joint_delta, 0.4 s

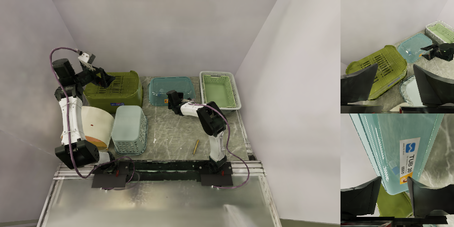R joints 35 117 70 6 30 110, 472 -40 71, 83 -3 -56, -56 -3 -83, 64. L joints 18 77 85 -26 50 14, 384 301 382, 82 -54 -18, -55 -84 0, 90. Camera -200 -4 949, 52 -3 -85, -1 -100 3

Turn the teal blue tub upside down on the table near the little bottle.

R502488513430505508498 L500500500500500500501
